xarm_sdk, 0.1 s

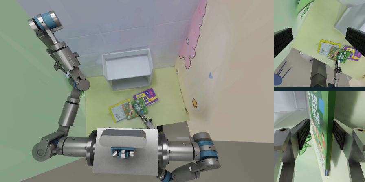R 276 -45 36, 75 61 -26, -25 -9 -96, 39. L 462 389 557, 0 2 -100, 66 -75 -2, 91. Camera 55 -48 1349, 32 2 -95, 4 -100 -1
right.set_servo_cartesian([276.1, -45.2, 36.2, -104.9, 4.8, -52.1])
right.set_gripper_position(355)
left.set_servo_cartesian([462.1, 389.3, 557.3, -178.8, -0.7, 41.5])
left.set_gripper_position(827)

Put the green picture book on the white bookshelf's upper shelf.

right.set_servo_cartesian([279.0, -42.9, 42.7, -103.1, 4.0, -51.9])
right.set_gripper_position(278)
left.set_servo_cartesian([462.3, 389.2, 557.2, -178.7, -0.7, 41.5])
